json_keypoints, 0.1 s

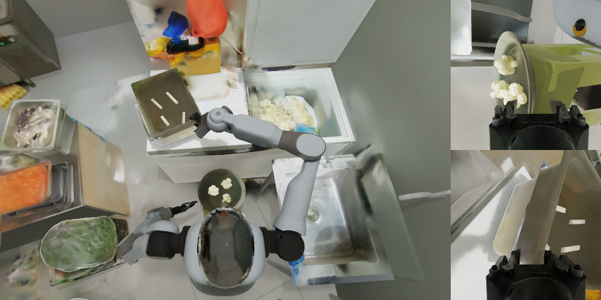R 563 172 228, 42 49 -76, 50 58 65, 38. L 236 208 -367, 39 -79 -47, -21 42 -88, 60. Camera 11 7 1212, 37 -1 -93, 1 -100 1
{"right": {"points": [512.7, 112.9, 320.1, 548.3, 155.5, 209.9, 577.0, 188.8, 247.1]}, "left": {"points": [188.8, 302.8, -310.9, 227.7, 224.6, -402.3, 244.6, 191.4, -332.0]}}

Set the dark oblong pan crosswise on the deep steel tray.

{"right": {"points": [514.0, 117.0, 317.3, 558.4, 170.1, 218.8, 568.5, 181.7, 231.6]}, "left": {"points": [188.7, 302.6, -310.7, 227.5, 224.5, -402.2, 244.5, 191.2, -331.9]}}
